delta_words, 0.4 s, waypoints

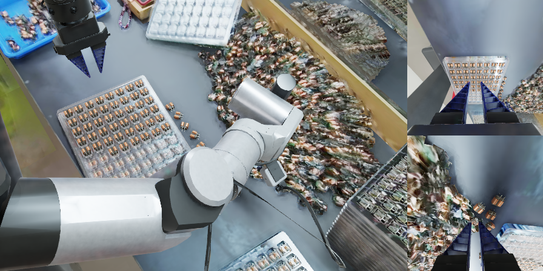R 77 896 487, -7 99 12, -79 2 -62, 18. L -261 787 676, 9 98 -15, 87 0 49, 28. Camera 914, 0 85 53, 100 0 0

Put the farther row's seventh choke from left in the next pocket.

R up 25 tipaway 0 close 8 L near 1 tipaway 0 close 1
